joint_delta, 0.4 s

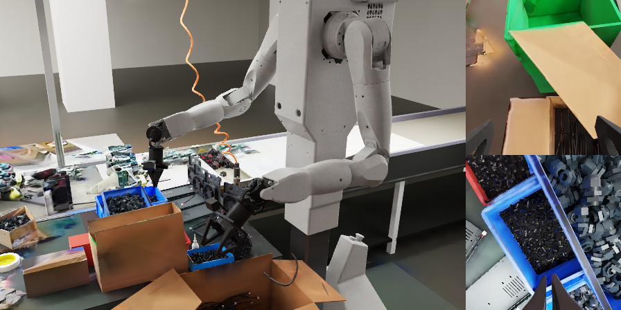R joints -9 -37 19 83 25 -40 65, 542 -342 207, 14 20 -97, 82 -57 1, 5. L joints -5 9 1 -97 1 40 -1, 601 303 275, 79 10 -61, 0 -99 -15, 89. Torso joints -30. Base. Head -20 60. Camera 1084 1305 958, -45 -82 -34, -88 48 0

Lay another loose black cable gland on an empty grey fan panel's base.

R481500521478505500513531 L500500500500500500500499 B500500500
